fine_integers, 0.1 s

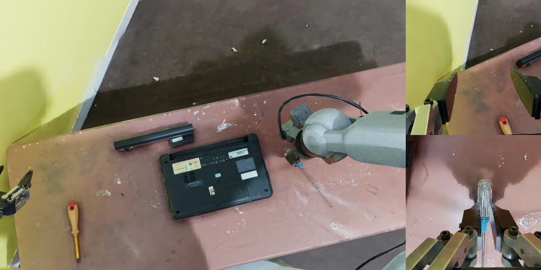R 319 -286 12, 0 0 -100, 42 -91 0, 13. L 356 340 270, 66 -24 -71, -34 -94 0, 56. Camera 130 -7 1238, 23 -4 -97, -18 -98 0
31858,-28624,1151,30660,6741,-36,1309,35630,33963,27008,27465,-4732,11328,5613

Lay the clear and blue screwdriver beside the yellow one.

31877,-28639,1125,30671,6737,-21,0,35657,33970,27033,27471,-4721,11326,5620
